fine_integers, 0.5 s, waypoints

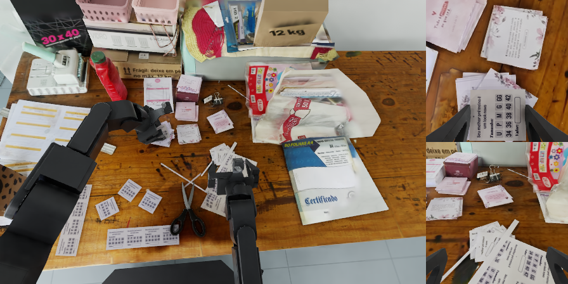R 434 -229 78, 92 0 -38, 0 -100 1, 99. L 579 -16 38, 14 -48 -86, -96 -29 0, 54. Camera 148 -87 821, 44 -12 -89, -9 -99 8
43409,-22902,7790,26042,72,17421,9923,57900,-1623,3821,22183,-16450,5981,5378

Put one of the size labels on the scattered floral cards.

43509,-22808,7988,26039,74,17418,9923,57776,-1726,2543,22236,-16451,5882,6948
